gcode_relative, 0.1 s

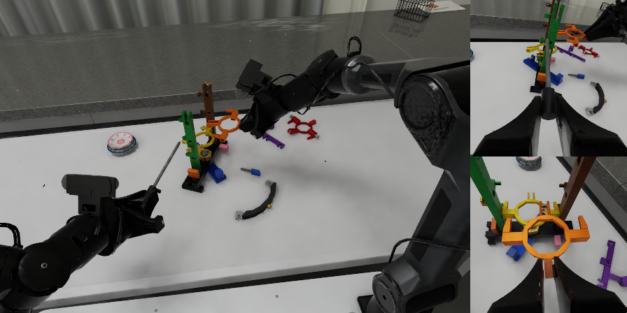R 378 -90 144, 34 58 -74, 90 -42 9, 7. L 195 108 144, 84 -41 -35, -36 -91 19, 15. Camera -172 -31 582, 72 -4 -70, -9 -99 -4

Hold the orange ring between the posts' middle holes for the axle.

T1 G91 G1 X1.7 Y2.4 Z-0.4 A-0.2 B-0.1 C-0.2 S0.0
T2 G91 G1 X3.7 Y-0.2 Z-0.1 A0.0 B-0.1 C0.2 S0.0
